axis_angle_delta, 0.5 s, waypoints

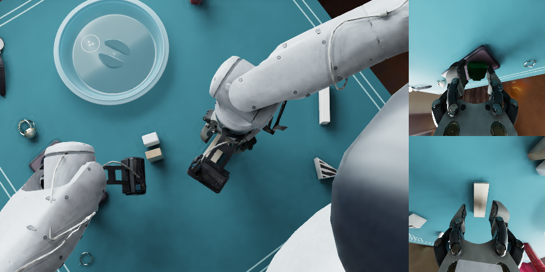R 297 -24 32, -7 18 -98, 93 36 0, 54. L 379 259 24, 9 14 -99, -86 51 0, 43. Camera 197 97 1015, 13 -10 -99, -59 -81 0

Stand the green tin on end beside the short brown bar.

right position: -3.9 -10.7 3.6; rotation: -0.55 -0.32 0.77 22.6; gripper: 4.1
left position: -0.4 -0.5 2.3; rotation: -0.70 0.33 0.64 9.0; gripper: 0.0
